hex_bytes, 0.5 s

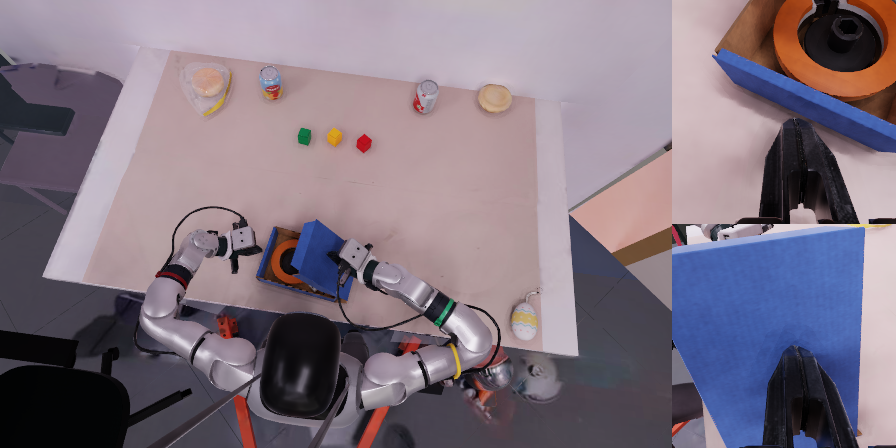R 3 909 271, -78 44 45, 50 1 86, 0. L -190 1022 317, 70 70 14, 20 0 -98, 0. Camera 1057, 1 93 36, 100 -2 0

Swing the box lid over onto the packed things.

7FC78E9457FD71B803FFF80A804800800800800FFF
